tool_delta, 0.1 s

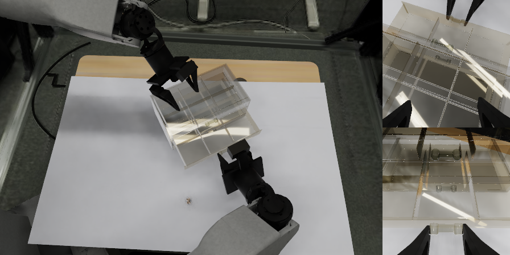R 81 672 217, -38 50 78, 90 -1 44, 35. L -24 609 349, 49 75 -45, -68 0 -73, 71. Camera 726, -1 92 40, 100 2 0

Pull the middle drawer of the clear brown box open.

R502500502500500500488 L500500500500500500501
